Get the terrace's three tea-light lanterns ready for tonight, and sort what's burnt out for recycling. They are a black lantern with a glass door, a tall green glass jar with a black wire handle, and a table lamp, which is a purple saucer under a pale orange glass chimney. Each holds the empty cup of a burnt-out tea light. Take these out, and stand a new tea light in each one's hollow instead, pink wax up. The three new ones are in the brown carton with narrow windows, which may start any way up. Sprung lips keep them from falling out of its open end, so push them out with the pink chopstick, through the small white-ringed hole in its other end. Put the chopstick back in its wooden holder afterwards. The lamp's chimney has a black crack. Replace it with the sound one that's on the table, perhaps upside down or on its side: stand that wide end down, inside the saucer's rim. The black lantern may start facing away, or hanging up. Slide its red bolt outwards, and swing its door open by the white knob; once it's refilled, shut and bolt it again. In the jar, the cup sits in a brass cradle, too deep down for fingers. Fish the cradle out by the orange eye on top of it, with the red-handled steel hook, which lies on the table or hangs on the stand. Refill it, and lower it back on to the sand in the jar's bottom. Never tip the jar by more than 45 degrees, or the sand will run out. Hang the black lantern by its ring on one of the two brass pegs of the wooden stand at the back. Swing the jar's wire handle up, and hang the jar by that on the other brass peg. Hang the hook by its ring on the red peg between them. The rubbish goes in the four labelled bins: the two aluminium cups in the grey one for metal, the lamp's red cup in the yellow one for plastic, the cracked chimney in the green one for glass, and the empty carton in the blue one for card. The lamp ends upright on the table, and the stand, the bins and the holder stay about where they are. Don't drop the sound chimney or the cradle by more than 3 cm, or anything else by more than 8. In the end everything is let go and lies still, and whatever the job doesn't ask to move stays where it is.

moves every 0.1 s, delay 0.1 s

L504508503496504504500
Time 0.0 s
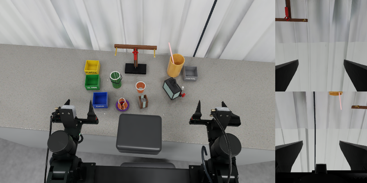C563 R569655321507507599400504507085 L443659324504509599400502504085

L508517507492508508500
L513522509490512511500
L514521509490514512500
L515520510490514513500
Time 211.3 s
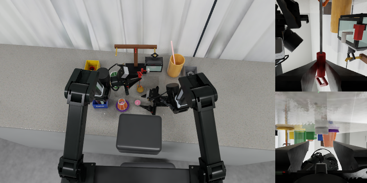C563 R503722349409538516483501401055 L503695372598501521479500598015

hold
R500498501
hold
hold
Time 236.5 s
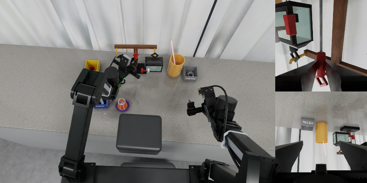C563 R568686338485564576402501480084 L498691399561500579421500561015

L500503500
L499503500
L499503500
hold
hold
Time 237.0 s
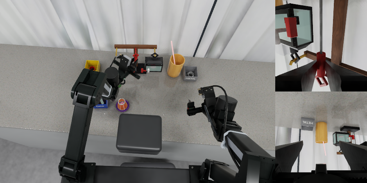C563 R568686338485564576402501480084 L498692399561500579421500561015

hold
hold
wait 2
L499500504
L498500507
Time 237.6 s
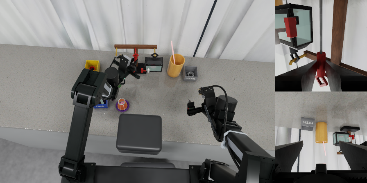C563 R568686338485564576402501480084 L498691399561500579421500561015

L499501510
L500502511
L502502506
L501502506
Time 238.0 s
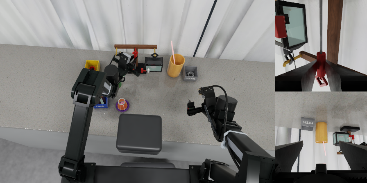C563 R568686338485564576402501480084 L497691403561499579421500561015

L500501507
L499502508
L499502505
L499502502
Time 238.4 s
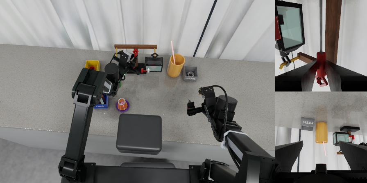C563 R568686338485564576402501480084 L497691405561500579421500561015

hold
L500504500
L500507500
L501507500
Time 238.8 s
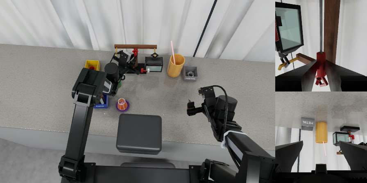C563 R568686338485564576402501480084 L497692406561500580420500561015

L501503500
hold
hold
hold
L500500500500500500524
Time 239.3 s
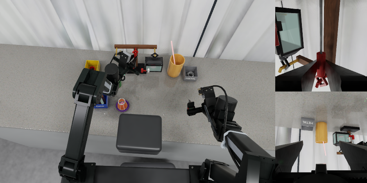C563 R568686338485564576402501480084 L497693406561500579421500561015

L499500501500500500524
L492500491500499500519
L484500480
L481498473496494501462
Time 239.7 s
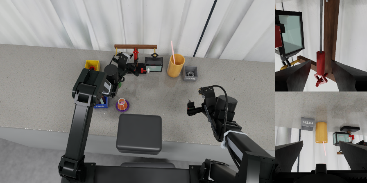C563 R568686338485564576402501480084 L495695403560501580420501560038

L483493471493490502462
L484493472491487503476
L485496471489486504500
L484500472488485504500
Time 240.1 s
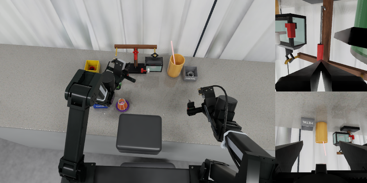C563 R568686338485564576402501480084 L488694392550512586413504550000

L484500472488484504500
L483501471487484505500
L483501470487484505500
L482507470487484504500
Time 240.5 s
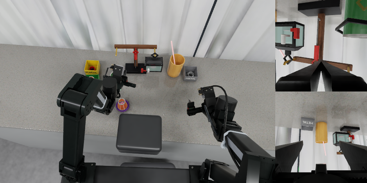C563 R568686338485564576402501480084 L483694380532528591405505532000

L482513470487484504500
L484522474489486504500
L487527480491489503500
L490528484493492502500
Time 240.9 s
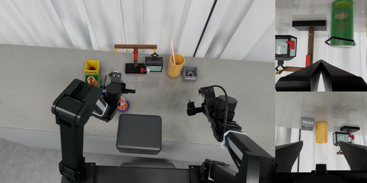C563 R568686338485564576402501480084 L478700370514543589401503514000

L493519489496494501500
L495513492498495501500
L496511494499496501500
L496512494498496501500
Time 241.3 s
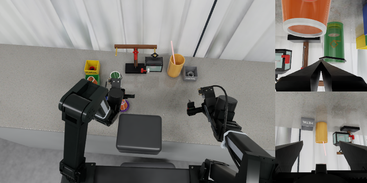C563 R568686338485564576402501480084 L476708365506549587400501506000

L496509495498497500500
L497506496499497500500
L497505496
L497505496499498501500
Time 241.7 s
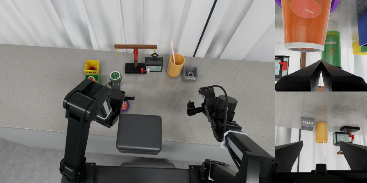C563 R568686338485564576402501480084 L475712363503552586400501503000

L498504496
L498505496499498501500
L498504497
L498501499
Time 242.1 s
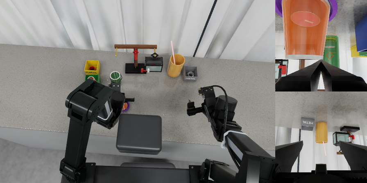C563 R568686338485564576402501480084 L474714362501553585400500502000

hold
L499498500
L499497500
L499498500
L499498500
